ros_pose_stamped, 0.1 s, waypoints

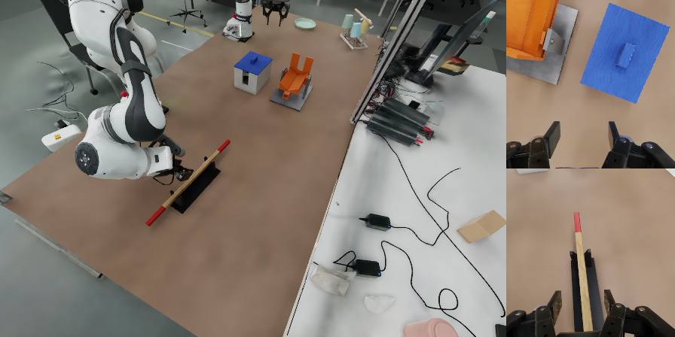R 464 -807 183, 10 63 -77, 98 -20 -4, 57. L 381 143 312, 0 -2 -100, -94 -35 1, 62. Camera 854 -1140 861, -21 54 -82, 89 45 7
right_pose: {position: {x: 0.4636, y: -0.8068, z: 0.1833}, orientation: {x: -0.732, y: -0.591, z: -0.249, w: 0.227}}
right_gripper: {position: 0.0573}
left_pose: {position: {x: 0.3808, y: 0.1426, z: 0.3119}, orientation: {x: 0.820, y: -0.572, z: 0.007, w: 0.009}}
left_gripper: {position: 0.0624}

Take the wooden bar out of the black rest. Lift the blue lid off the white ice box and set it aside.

right_pose: {position: {x: 0.4665, y: -0.8198, z: 0.1697}, orientation: {x: -0.701, y: -0.614, z: -0.270, w: 0.242}}
right_gripper: {position: 0.0525}
left_pose: {position: {x: 0.3744, y: 0.1080, z: 0.2980}, orientation: {x: 0.784, y: -0.620, z: 0.008, w: 0.000}}
left_gripper: {position: 0.0629}
